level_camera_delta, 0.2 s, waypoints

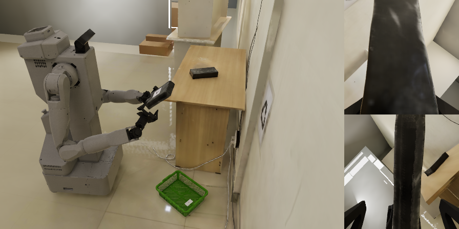R -133 907 1413, 45 -40 80, 72 69 -6, 89. L -140 931 1549, 34 -42 -84, -71 -70 6, 48. Base. Head 0 44. Camera 1707, 0 56 83, 100 0 0

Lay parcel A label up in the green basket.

R501500502500500500500 L500500500500500500457 B500500500
